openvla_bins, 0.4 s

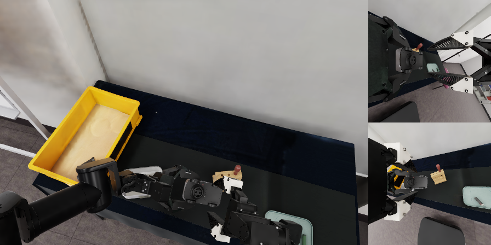R 92 240 831, -23 3 97, -25 96 -9, 83. L 46 231 875, 85 25 46, -22 97 -11, 76. Camera 1058, 0 -53 -84

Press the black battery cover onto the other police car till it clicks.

128 128 128 128 128 128 254 96 89 138 106 106 43 110
